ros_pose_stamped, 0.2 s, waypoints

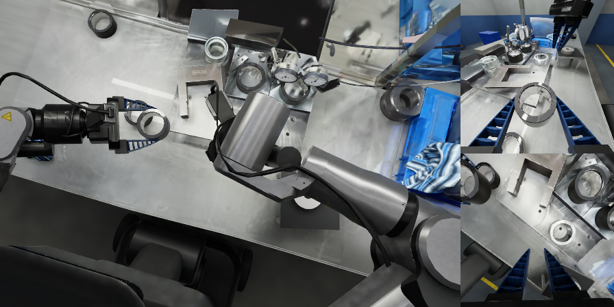R 334 -103 184, 12 13 -99, 71 -71 -1, 28. L 334 105 147, 36 -87 -34, -93 -38 0, 74. Camera 225 -126 881, 13 4 -99, 28 -96 0
right_pose: {position: {x: 0.3344, y: -0.1028, z: 0.1836}, orientation: {x: -0.921, y: -0.381, z: -0.078, w: 0.036}}
right_gripper: {position: 0.0285}
left_pose: {position: {x: 0.3342, y: 0.1048, z: 0.1472}, orientation: {x: 0.680, y: -0.456, z: 0.477, w: 0.321}}
left_gripper: {position: 0.0737}

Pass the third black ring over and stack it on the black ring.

right_pose: {position: {x: 0.3355, y: -0.1034, z: 0.1841}, orientation: {x: -0.920, y: -0.382, z: -0.078, w: 0.034}}
right_gripper: {position: 0.0293}
left_pose: {position: {x: 0.3552, y: 0.1555, z: 0.1285}, orientation: {x: 0.676, y: -0.462, z: 0.473, w: 0.325}}
left_gripper: {position: 0.0323}
